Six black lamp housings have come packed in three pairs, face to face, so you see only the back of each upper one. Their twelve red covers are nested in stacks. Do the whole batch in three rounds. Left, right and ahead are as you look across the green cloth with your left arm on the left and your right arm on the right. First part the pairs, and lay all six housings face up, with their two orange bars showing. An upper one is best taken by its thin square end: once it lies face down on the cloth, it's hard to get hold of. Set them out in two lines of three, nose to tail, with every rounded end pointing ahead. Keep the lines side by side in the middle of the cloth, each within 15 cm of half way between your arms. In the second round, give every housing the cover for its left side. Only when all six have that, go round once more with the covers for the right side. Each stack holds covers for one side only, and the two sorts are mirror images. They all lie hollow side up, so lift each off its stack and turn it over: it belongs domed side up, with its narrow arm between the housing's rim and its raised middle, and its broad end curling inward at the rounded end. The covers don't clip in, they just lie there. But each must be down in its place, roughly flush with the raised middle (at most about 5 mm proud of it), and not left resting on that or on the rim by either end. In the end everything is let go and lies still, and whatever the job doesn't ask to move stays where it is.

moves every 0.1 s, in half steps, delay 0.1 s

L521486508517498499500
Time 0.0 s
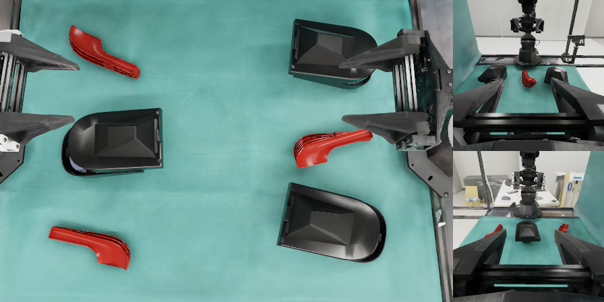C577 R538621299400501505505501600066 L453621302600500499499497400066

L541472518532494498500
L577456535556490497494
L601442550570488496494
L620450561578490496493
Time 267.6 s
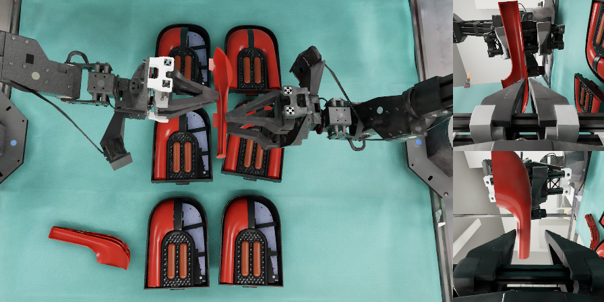C577 R500641297401491496491599489039 L499642306599516496484599500003

R489486498
R493488500
R495488501
R495490501501500503462
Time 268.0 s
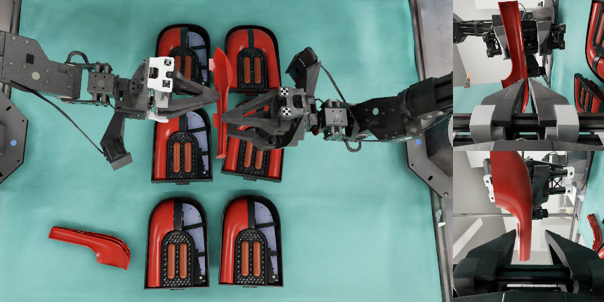C577 R499640296401490495491599489039 L499642306599516496484599500003

R495490501501500503462
R496494502502500501476 L502494501
R497494501500500500482 L503492502
R496494502502500501482 L502492501
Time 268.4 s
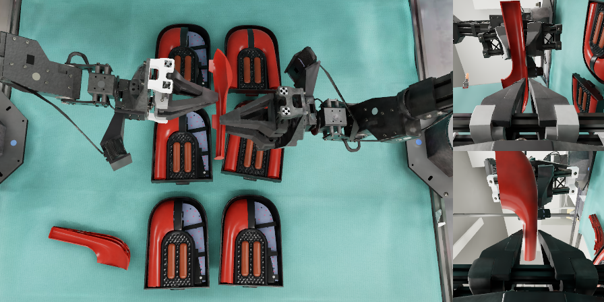C577 R498640296401489495490599489019 L499643306598517496483598500003

R499494502502500501482 L503492502
R499494502 L502492501499500497514
R499494502 L502492501499500497507
R499494502 L503492502
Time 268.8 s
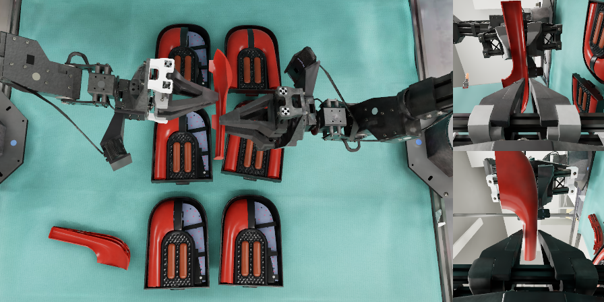C577 R498640296401490495491599489019 L499643306598517496483599500012

R499492502 L502494501
R501494503 L502496501
R501494503 L502496501
R501494503
R501496503 L478498494499502502507
R500496500 L456502485496504507507
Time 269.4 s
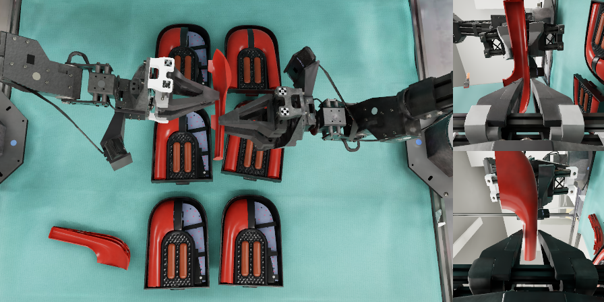C577 R498640296401490495490599489019 L499642306599516496484599500012

R496504484497496489490 L440528445484510526508
R491512464494490475490 L437558408473514544505
R497524432491484453490 L438578378469514558500
R507534404490478435490 L435588372473510568500
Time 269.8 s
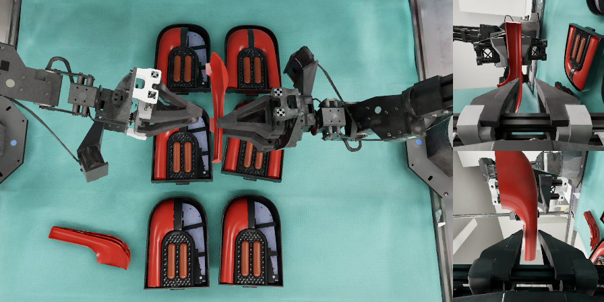C577 R497641294400499493500599488019 L491646297595530488469594488019

R527538397492480425490 L422588382480498572500
R542540404494482421490 L412580395487488572500
R560542422500490420490 L401556416494472564500
R544528454503494448490 L429528455504476540500
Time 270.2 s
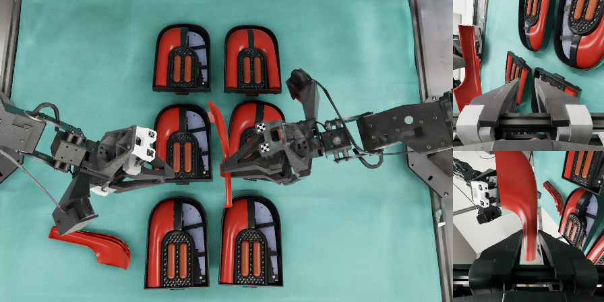C577 R501647278410540481543589485019 L478661276574565483433569471020

R550530460503498445490 L424516470514470534500
R560536459503500434490 L421504484515450530500
R573542449506500421490 L406494480514436527500
R566552437504496416490 L412486479510432518508
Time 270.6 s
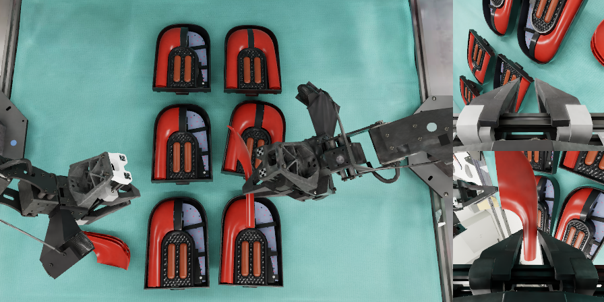C577 R511654270436574482577563488019 L461664270557582506431551449020

R553562432503494415490 L421486484508428514508
R543576421498488415490 L426510471502428520513
R538580411494484417490 L430530457497430528509
R532582421492486432490 L436554440489436538515
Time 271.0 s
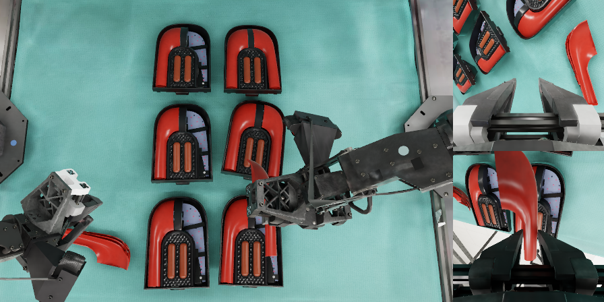C577 R518664259473594479596526492019 L449664265542587525452545424032

R530580436492488448490 L443568428483440543511
R520558463495494469490 L458562435483454539511
R512538480498498485490 L468550445487464532506
R506520490500500493490 L483530471496480518500
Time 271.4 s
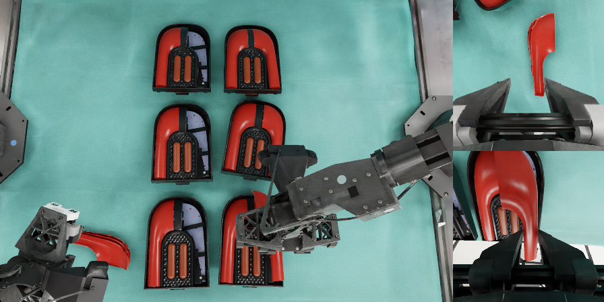C577 R521676250500597475600500498019 L439674253512596524473526407048

R507512493 L493514493501492510500
R507510493 L499506506
R507508493 L502504508
R507508493 L503504511
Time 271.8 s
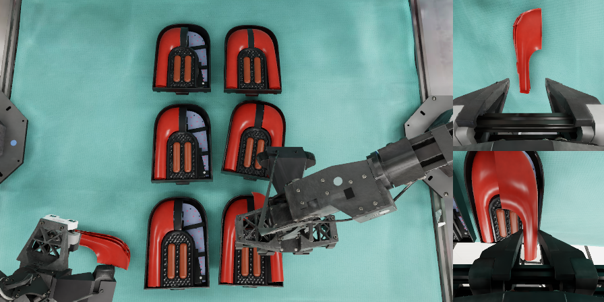C577 R521676250500597475600499498019 L438676250506597522478522405050

R507506493 L502504513
R506504494 L502502508
R504504498 L501502505
R503504499 L500502504
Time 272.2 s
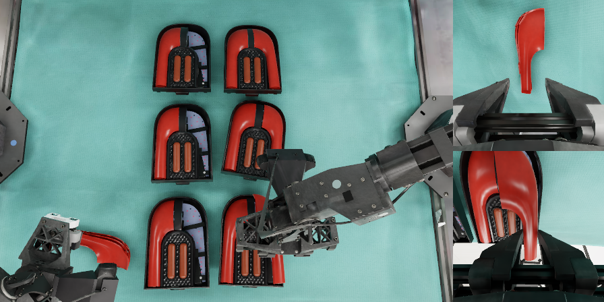C577 R522677249502597475600498499019 L438676251505597523478524405050

hold
hold
hold
hold
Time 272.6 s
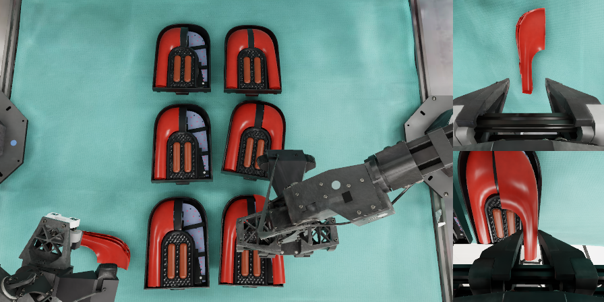C577 R522677249502597475600497499019 L438676251505597524477524406050

R500512500505504491490 L509514508500500500491
R497524501512506484490 L520528512500498500491
R497532501513504482490 L535548524500498500479
R498534499510502487490 L539560528500498500484
R497522501504502493490 L528548524500498500491
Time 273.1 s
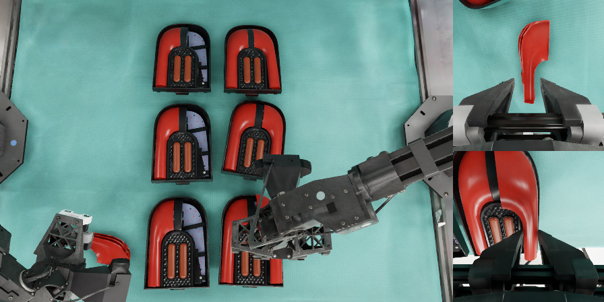C577 R522682249510597480599489495019 L443681253505597523478524405031

R497514501 L512540519
R497506501 L502540513
L498532511
L498520508
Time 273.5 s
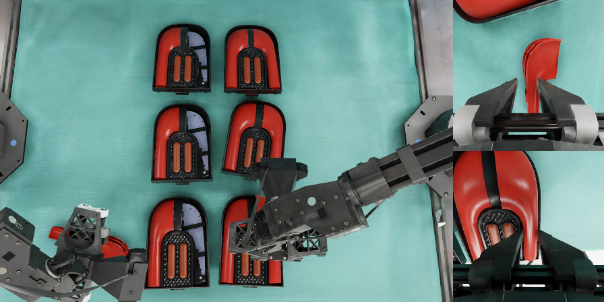C577 R521685249512597481599487494019 L446688255506597523478524405027

R499500497 L495510509
R499500495 L494508506
R498500492 L494506506
R500500493 L493504503
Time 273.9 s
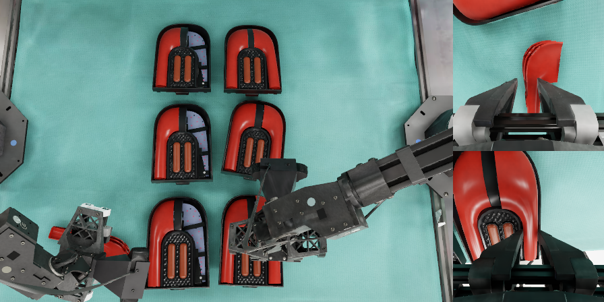C577 R521685249512597481599487494019 L446690256506597523478524405027

R500498496 L492504505
R498498499 L494504506
R499498497500500500514 L495504504502500501473
R499498497500500500513 L497502501500500500473
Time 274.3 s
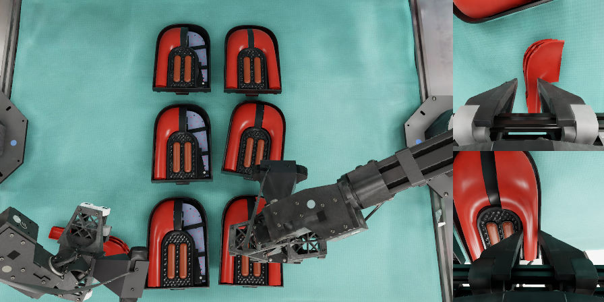C577 R521685248512597481599487494019 L446690256505597523478524405021

R499498497500498500510 L499500502500500500486
R496500500
R496500500
hold
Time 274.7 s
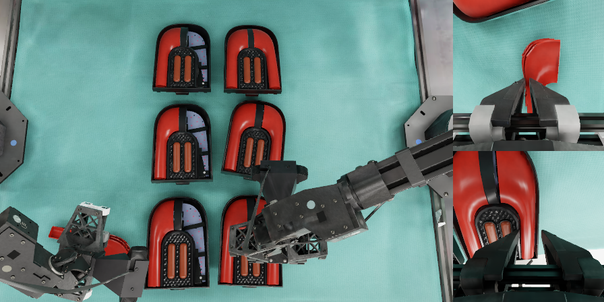C577 R522685248513597481599486494029 L445690256505597524478524405004

R496484500501500503510 L498484499
R498468499502500501510 L500468500
R497458501501500503514 L500454500
R497448501499500502509 L504442493
R497458501498500503505 L508456491
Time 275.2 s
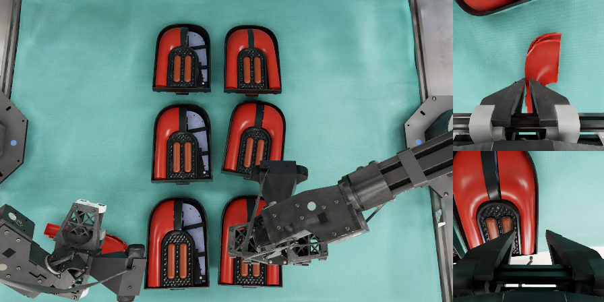C577 R521682248513597482599485495044 L444687258503597525478526406004

R499470502 L510470487496500495497
R500482504 L509480489
R498482503 L509482489
R498484503 L510482487495502497497
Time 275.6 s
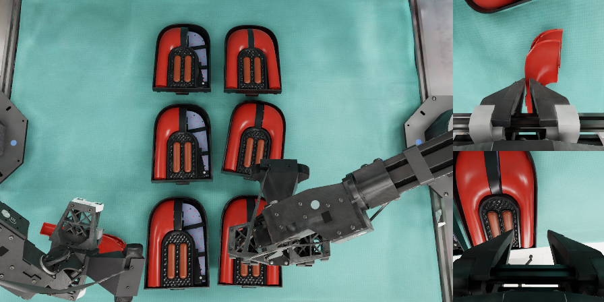C577 R521679248513597482599486495046 L444684258503597526478526406004

R500484504 L510484487495502497497
R498486503 L508488491
R501494503 L503492495
L501496498
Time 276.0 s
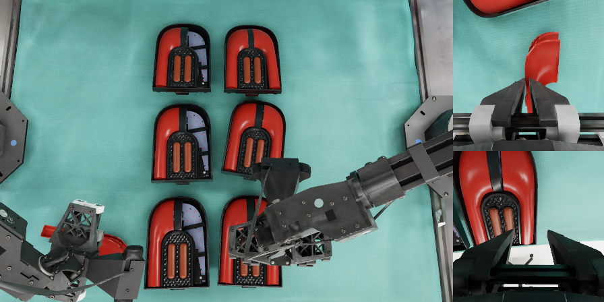C577 R521677247512597481599487495046 L445683257505597524478524406004

hold
hold
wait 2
R491484518502502513500 L507488507490490494497
R483468536503504525500 L516472517480482490497
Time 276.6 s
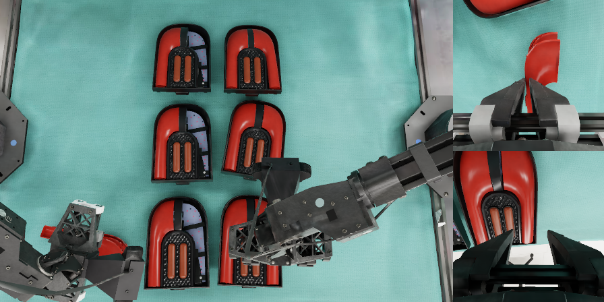C577 R521676248510598481599489495046 L446681256505597522479523405004

R468446565505506550500 L528452536463468480497
R456434588505508569500 L532440552453456474497
R444436592503508579500 L541438560449450464497
R440446590502506581500 L548444560451446461497
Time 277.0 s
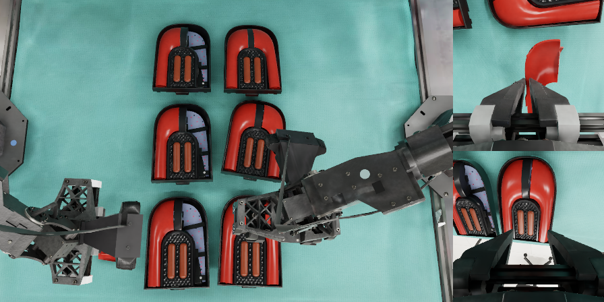C577 R515666258479596483598520491046 L451672261517599502499502400004

R441458581499502582500 L555452559455444459497
R443462578499500582500 L561458561457444460497
R450464578504500582500 L569462563461446457497
R459466578504502582500 L573466568462444458497
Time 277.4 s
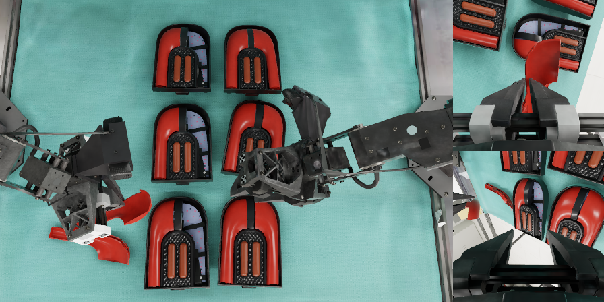C577 R505655273434574484575565488046 L462661271545588485528470409004

R477462580508504582500 L578470571461444457497
R490462585511506582500 L582472573461446457497
R513458590516514578500 L584476577459446456497
R528460592517518571500 L584482577457448455497
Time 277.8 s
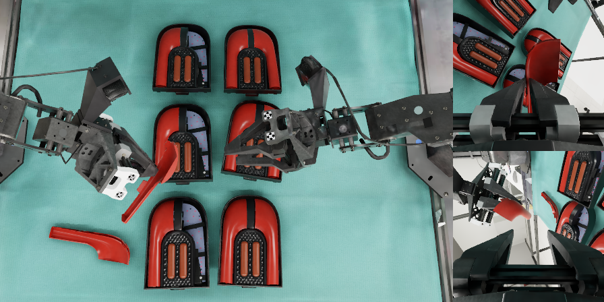C577 R502645287406532489533594489046 L476653283572568485543439433004

R530478565515514549500 L574492571459456459497
R518498536510508522500 L550502549467472473497
R514510520508506510500 L551504550467478470497
R506518509508502502500 L553500556462480463497
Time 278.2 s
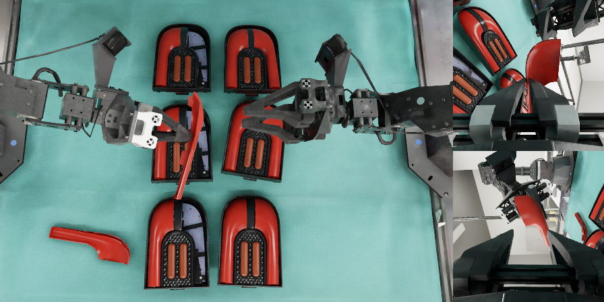C577 R507637298400503498504600493046 L489648294589544493539415465004

R504522505 L553492570452476456497
R501522503 L535494561455482463497
R501524503505502496500 L522498549463488468497
R499526502505500496500 L509510524480496483497
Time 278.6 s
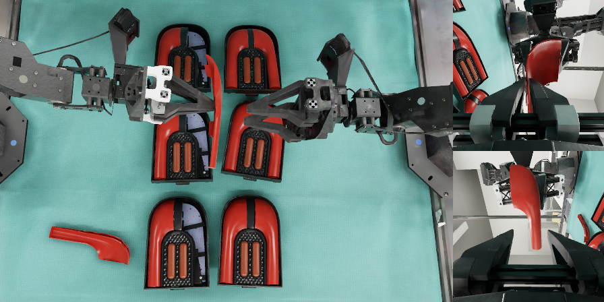C577 R508636298400501499501600495046 L498643305599516497516401497003

R499524502503500495500 L502518508491500495497
R500518500 L497522501
R499512502 L498524499
R499506502 L497524501
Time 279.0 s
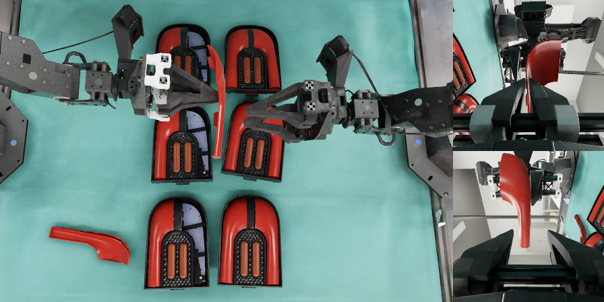C577 R508639298400502499502600496046 L499642306599512496512401500003

L497524501
L497518501
L499510502
L499506502
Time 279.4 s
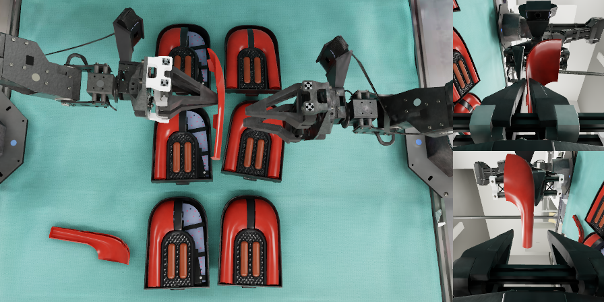C577 R508639298400503499503600496046 L499645306599513496513401501003

hold
hold
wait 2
R486498496500502493494
R470496491499504483494
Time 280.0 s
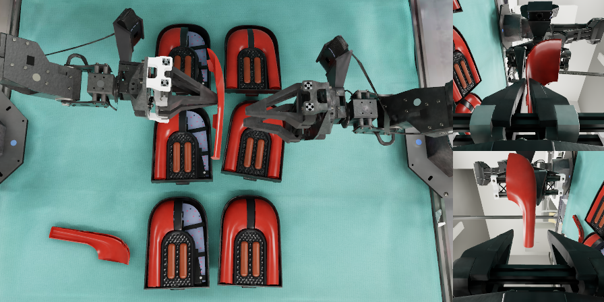C577 R508641299400505500505600496044 L499645306599514496514401501003

R450490486497504477494
R437478476497502477500
R450478479497500486500
R463482484
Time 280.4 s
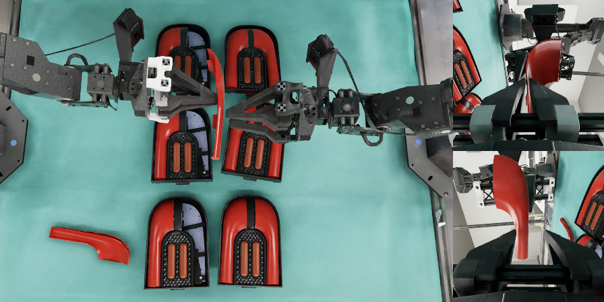C577 R500641298402519503519598495039 L499645306599514496514401501003

R478486489
R487488490
R492486490
R492486490
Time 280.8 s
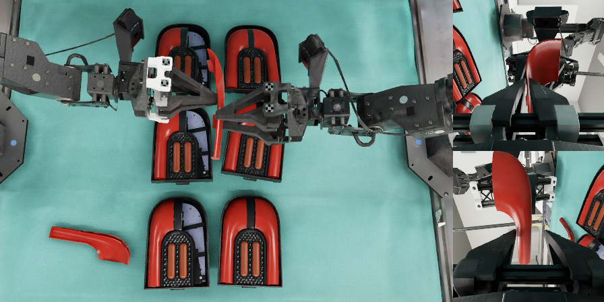C577 R498641298402521503521598494039 L499645306599514496514401501003

R492486490500498504462
R492486490500498504462
R495492490499498502476 L503496499
R496496491500498500481 L503492499
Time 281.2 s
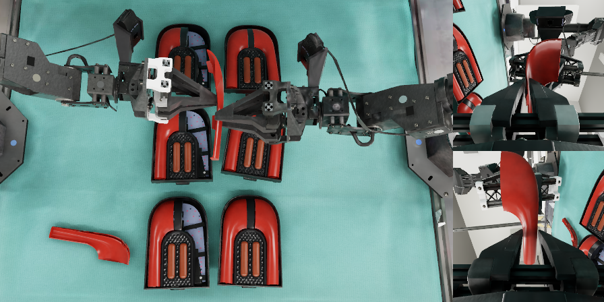C577 R497640298402519503519598494020 L498646306599515496515401501003

R496496491500498500482 L501494498
R498496492500498500482 L501494498
R498496492 L503492499499500497514
R498494492 L503492499499500497507
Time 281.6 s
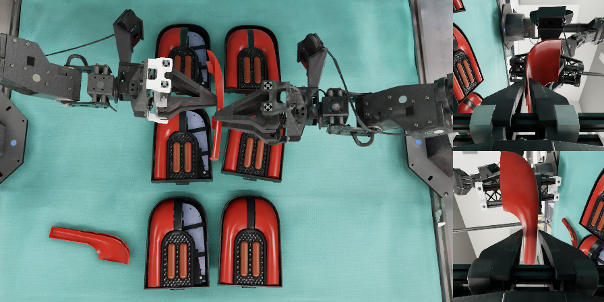C577 R497640298402520503520598494020 L498646306599515496515401501004

R498496492 L503492499
R499494497 L503494499
R499496502 L502494501
R499496502 L501496498
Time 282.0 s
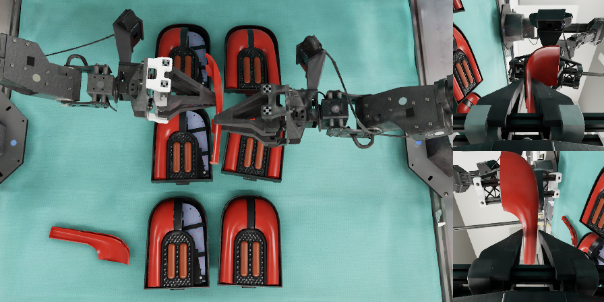C577 R497640296402520502520598494020 L498646306599514496514401501010

L503494499
L474494496503500502507
L450492490506502506507
R494510510501502487490 L429510459527510526508
R489524519501504472490 L423528430545518541505
R489540526500504446490 L417540402555532552500
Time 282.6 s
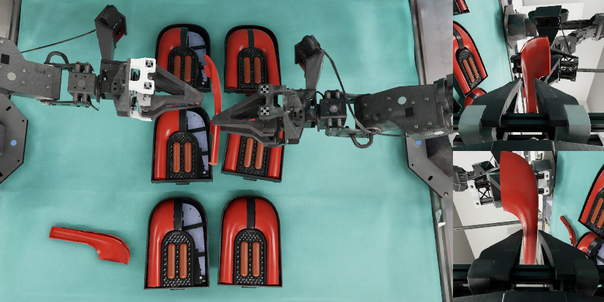C577 R495642296404527501527596495019 L490644303597524496524404486019

R491550530497502428490 L414544396553538556500
R503548518491494419490 L405548407553544556500
R511540505487488417490 L400546414554548554500
R514538485478482416490 L398546417548552552500
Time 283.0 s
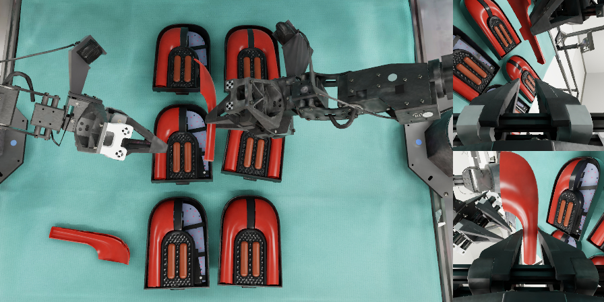C577 R494650299425566497566575495019 L474650286582556487542426447020

R514532478477478418490 L402544419540552553500
R497544482482478419490 L409548423541554551506
R483558490484480418490 L413552428543556552506
R476584502488484420490 L420556435544556550509
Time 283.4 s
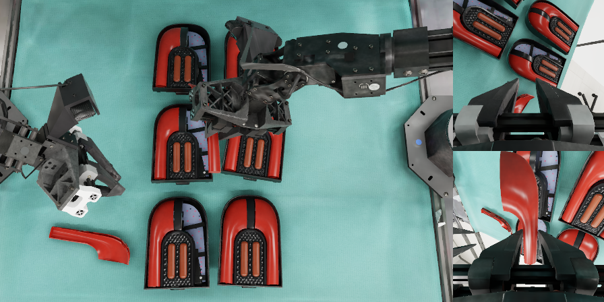C577 R493658294461590482592539499019 L459656274559578481539452422024

R476600513491490422490 L427560439547556550507
R485588517496496446490 L437568443551556550511
R497566512497500470490 L444572445554554547508
R499528509499504490490 L450578448557552544512
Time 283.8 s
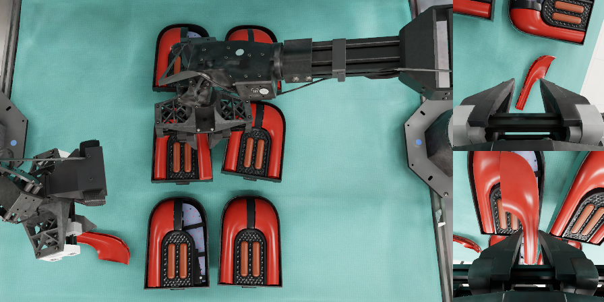C577 R489675295501597476600501507019 L447665264529595490518485403036

R501506505499504495490 L453582450558552543508
R500494507 L461572460552542534509
R503492507 L468558471543534526505
R503492507 L481534489528518515500
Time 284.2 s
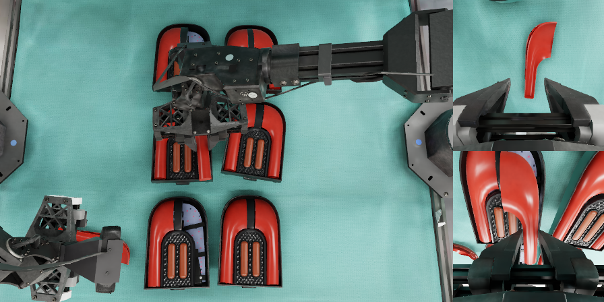C577 R489678295504597476600498507019 L440677255507599515489516402048

R503492507 L491516499515508507500
R502492504 L495506504508502502500
R501492503 L497504505
R502494501 L499504506
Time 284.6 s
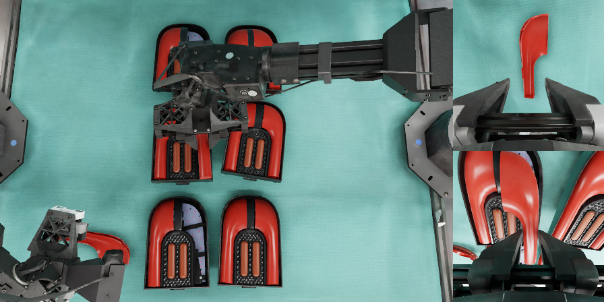C577 R490678296505597476600497506019 L439680253505597522482523404049

R498494499 L497504505
R498494499 L497502505
R498494499
R500494500
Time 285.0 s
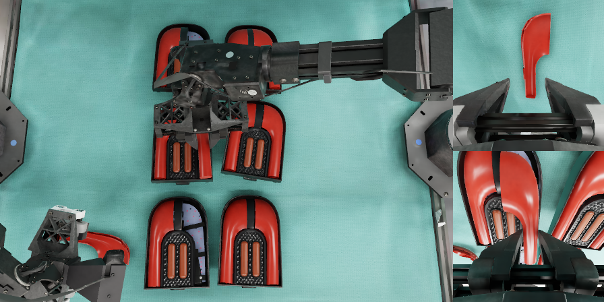C577 R490678296505597476600496505019 L439680254504597524482524405049

R498494499
R498494499
R500496500
R498496499
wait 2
